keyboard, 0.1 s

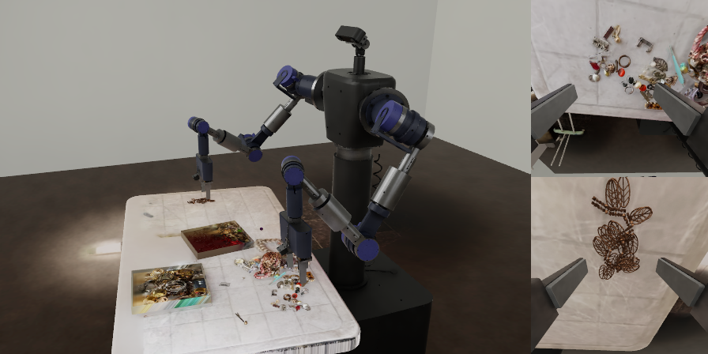R -274 842 2097, 0 100 0, -34 0 94, 83. L 93 779 1302, 4 100 0, -34 1 94, 90. Camera 880, 0 34 94, 100 0 0

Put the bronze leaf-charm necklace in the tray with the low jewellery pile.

R> f1 x2
